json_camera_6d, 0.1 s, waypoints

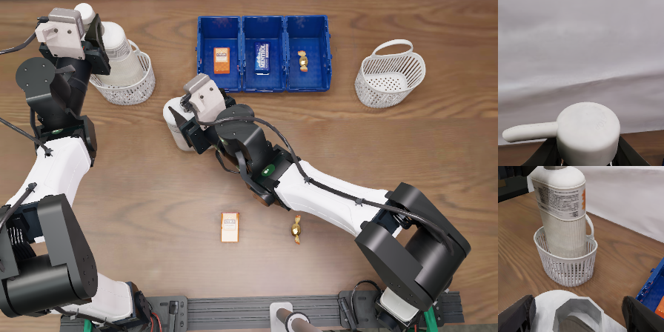R -115 -119 785, -66 -60 46, 73 -65 21, 59. L -287 -258 753, 10 -94 32, 99 11 -1, 31. Camera 908, 1 -29 -96
{"right": {"position": [-0.115, -0.119, 0.785], "rotation": [-0.176, -0.472, -0.864, 0.731, -0.650, 0.206], "gripper": 0.059}, "left": {"position": [-0.287, -0.258, 0.753], "rotation": [0.025, -0.318, -0.948, 0.994, 0.106, -0.009], "gripper": 0.031}}

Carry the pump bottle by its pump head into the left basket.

{"right": {"position": [-0.115, -0.119, 0.785], "rotation": [-0.179, -0.472, -0.863, 0.730, -0.652, 0.206], "gripper": 0.060}, "left": {"position": [-0.286, -0.246, 0.792], "rotation": [0.011, -0.383, -0.924, 0.994, 0.101, -0.030], "gripper": 0.000}}
